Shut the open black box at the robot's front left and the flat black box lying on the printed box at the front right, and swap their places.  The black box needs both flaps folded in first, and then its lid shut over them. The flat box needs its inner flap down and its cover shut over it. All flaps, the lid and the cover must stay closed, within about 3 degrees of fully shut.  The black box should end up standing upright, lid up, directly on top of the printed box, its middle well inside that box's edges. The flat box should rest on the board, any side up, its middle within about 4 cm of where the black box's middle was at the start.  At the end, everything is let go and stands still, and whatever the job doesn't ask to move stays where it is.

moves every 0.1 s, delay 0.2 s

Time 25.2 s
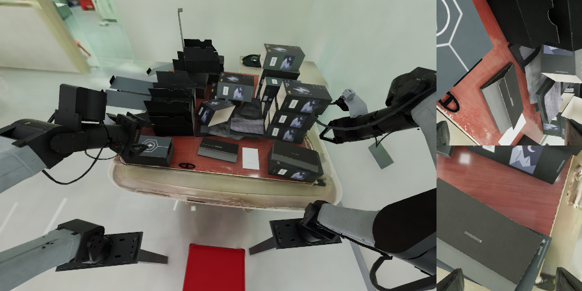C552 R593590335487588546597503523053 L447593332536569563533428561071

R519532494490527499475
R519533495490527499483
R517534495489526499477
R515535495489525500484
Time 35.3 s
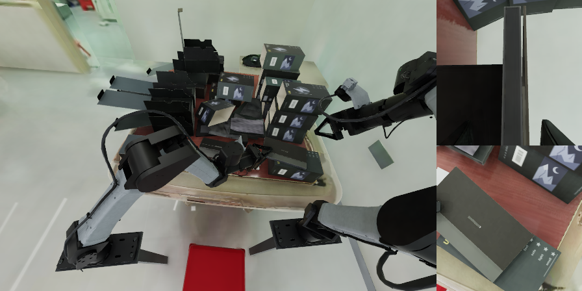C552 R587581335476586546590502543097 L554620340590509542511401500037

R499489502504498500500 L505498498
R499489502504499500500 L505498498
R499489501504499500500 L505498498500499500468
R499489501504499500500 L505499498500499500468
R499489501504498500500 L504503498499499501489
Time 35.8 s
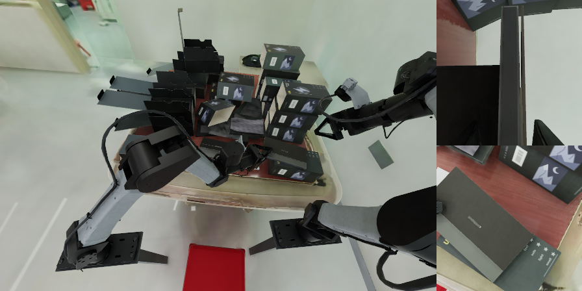C552 R587581335476586546590502543097 L554620341590508543510400499023

R499489501504498500500 L503507497499499502489
R499489502504499500500 L503507497499499503489
R499489502504499501500 L505489498503499497490
R499489501504499501500 L506471499507499491490
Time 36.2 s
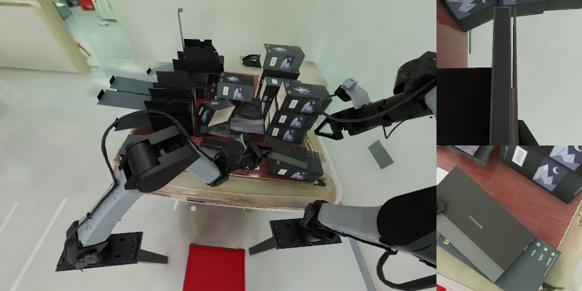C552 R587581335476586546590502543097 L555618341590507543508400499012

R499489501504499500500 L508455500510499486490
R499489502504499500500 L509447501511499483490
R499489501504499500500 L508461500507499488490
R499489501504499500500 L507480499503499494490
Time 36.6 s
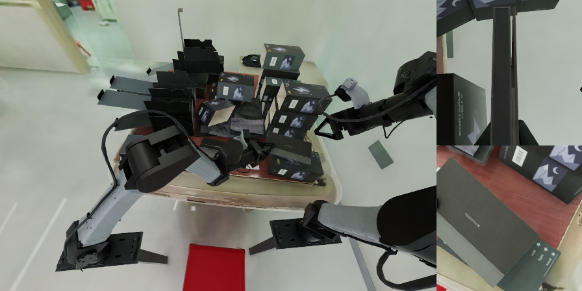C552 R587581335476586546590502543097 L555610341590494543498400491012

R499489501504499500500 L505494498
R499489501504499500500 L505495498
R499489501504499500500 L505494498
R499489501504499500500 L505494498
R499489501503499500500 L505494498
R499492501 L505494498
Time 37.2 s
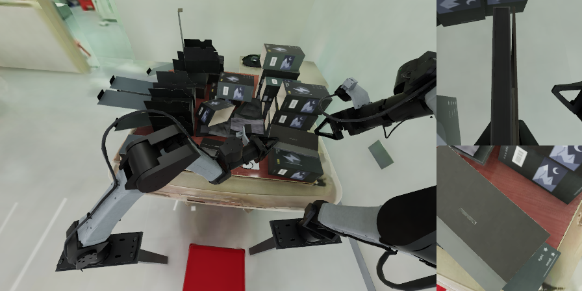C552 R587580335476585546590502543097 L556604342590487543492401487012

R499496500 L505494498
R499498500 L504494497
R499498500 L503497498
R499498500 L501498500
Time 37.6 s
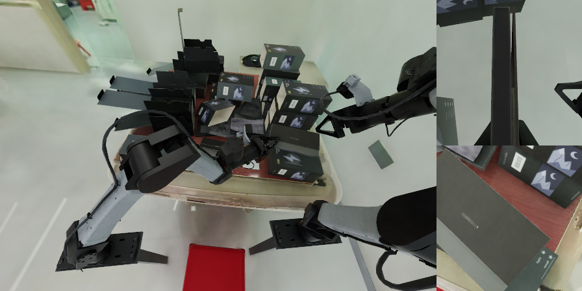C552 R586578335476585547590501544097 L557603342589486543491401486012

R499498500 L500498501
R499498500
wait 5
L487493498
L473487496
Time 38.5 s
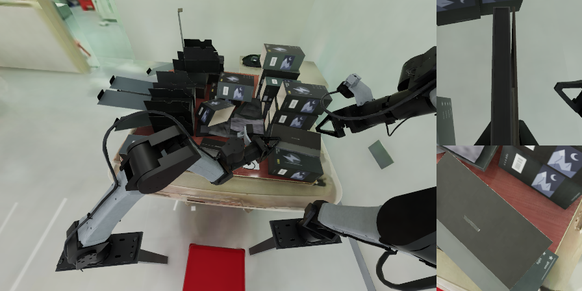C552 R586578335475584548590501544097 L557603341589485543490401486012

L462482492
L466472495
L463464498501500498490
L459469496500500499490
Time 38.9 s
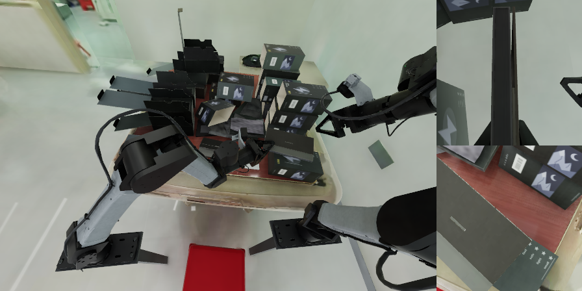C552 R586578335475584548590501544097 L551605339589489544493401488012

L453475495499500501490
L463478495
R486501499501497500500 L463481495498500500490
R472502499502493500500 L459485494497500502490
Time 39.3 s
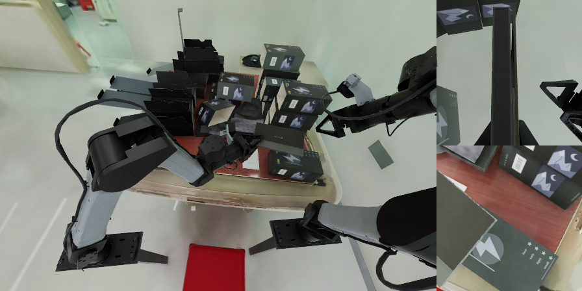C552 R586578335475584548590501544097 L539598339588490546495401489012

R462505498502492500500 L452486495496499503490
R471510497499495501500 L461485496497499502490
R472515497497497501500 L462486495497500501490
R470516498497497499500 L459491493496500503490
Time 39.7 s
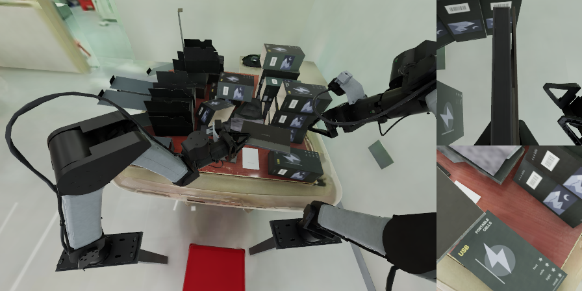C552 R577575335471582550585497553097 L527596339587494549498400492012

R464517497497496499500 L452493494495499504490
R475515497497499499500 L462490494497500502490
R476516497497500499500 L463489492498500501490
R473516498497499498500 L460494491496500503490
